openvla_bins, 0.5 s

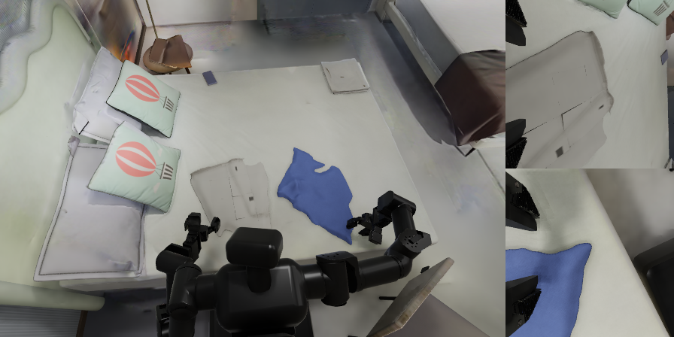R 537 329 1381, -27 52 81, -91 -42 -3, 56. L -225 227 1254, 7 -38 92, 100 5 -6, 82. Camera 1394, -2 -51 -86

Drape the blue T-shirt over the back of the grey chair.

128 134 138 128 128 128 170 128 128 128 128 128 128 255
